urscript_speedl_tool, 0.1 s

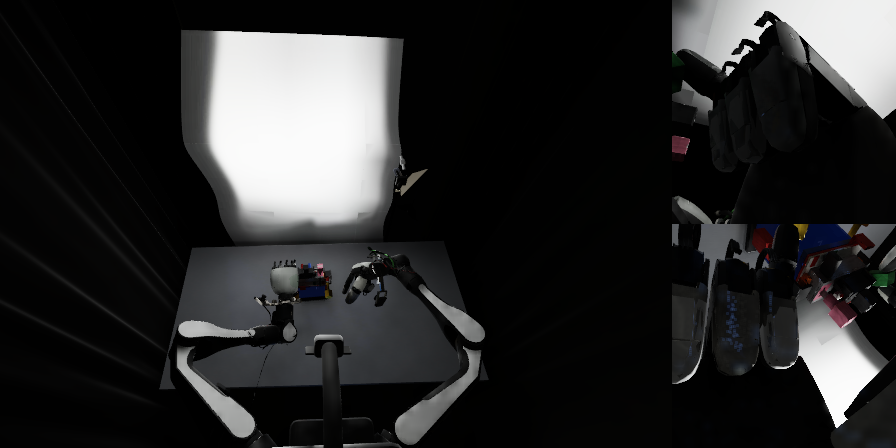R 70 1013 470, -80 35 -48, 9 -73 -67, 90, tips 24 135 75, 29 18 84, 25 75 10, 40 75 -2, 55 74 -17. L -145 1013 551, 44 63 64, -12 -67 73, 18, tips 35 -95 68, 35 -49 70, 16 -73 11, 30 -72 -4, 44 -72 -18. Camera 1192, 2 79 62, 100 -3 0

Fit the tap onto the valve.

speedl(in_tool([0.000, 0.000, 0.000, 0.00, 0.00, 0.00]), a=5) # right
rq_move(0) # right
set_thumb([0.000, 0.000, 0.000]) # right
set_index([0.000, 0.000, 0.000]) # right
set_middle([0.000, 0.000, 0.000]) # right
set_ring([0.000, 0.000, 0.000]) # right
set_little([0.000, 0.000, 0.000]) # right
speedl(in_tool([0.002, -0.014, 0.003, -0.47, -0.04, 0.41]), a=5) # left
rq_move(255) # left
set_thumb([0.000, 0.000, 0.000]) # left
set_index([0.000, 0.000, 0.000]) # left
set_middle([0.000, 0.000, 0.000]) # left
set_ring([0.000, 0.000, 0.000]) # left
set_little([0.000, 0.000, 0.000]) # left
